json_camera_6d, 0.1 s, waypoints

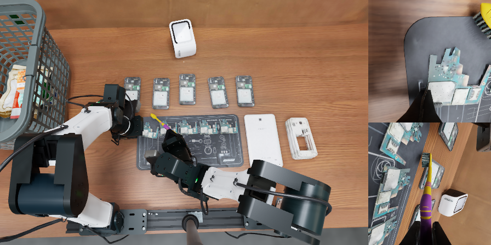R -45 34 740, -30 -66 69, -30 -62 -72, 11. L -160 35 795, 28 24 93, 96 -13 -26, 0. Camera 783, 0 -32 -95
{"right": {"position": [-0.045, 0.034, 0.740], "rotation": [-0.906, 0.424, 0.015, -0.302, -0.619, -0.725], "gripper": 0.011}, "left": {"position": [-0.160, 0.035, 0.795], "rotation": [-0.056, -0.964, 0.261, 0.958, -0.125, -0.259], "gripper": 0.000}}

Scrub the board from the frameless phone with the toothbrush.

{"right": {"position": [-0.055, 0.027, 0.721], "rotation": [-0.874, 0.486, 0.013, -0.360, -0.629, -0.690], "gripper": 0.000}, "left": {"position": [-0.160, 0.035, 0.795], "rotation": [-0.061, -0.961, 0.268, 0.957, -0.132, -0.258], "gripper": 0.000}}
